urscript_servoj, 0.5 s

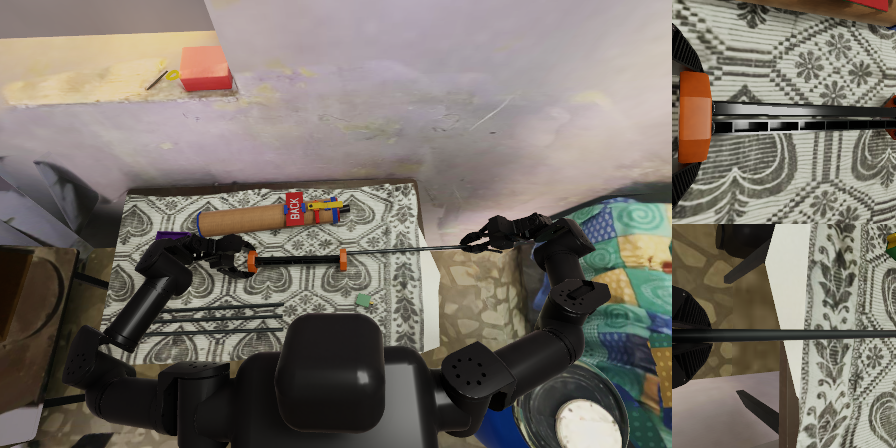R joints -59 -66 89 -48 -38 -37 75, 399 -440 33, -1 62 -78, 100 1 0, 12. L joints -16 66 -31 -107 11 16 -66, 375 249 31, -1 -56 -83, -100 2 0, 68. Camera 72 -13 1153, 35 -1 -94, -4 -100 -1
servoj([-1.0282, -1.1601, 1.5476, -0.8383, -0.6602, -0.6461, 1.3053]) # right
rq_move(224) # right
servoj([-0.2771, 1.1547, -0.5378, -1.8634, 0.1862, 0.2821, -1.1558]) # left
rq_move(70) # left

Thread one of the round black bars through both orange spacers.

servoj([-1.0285, -1.1612, 1.5473, -0.8365, -0.6593, -0.6447, 1.3058]) # right
rq_move(255) # right
servoj([-0.2879, 1.1343, -0.5500, -1.8907, 0.1745, 0.3176, -1.1479]) # left
rq_move(115) # left
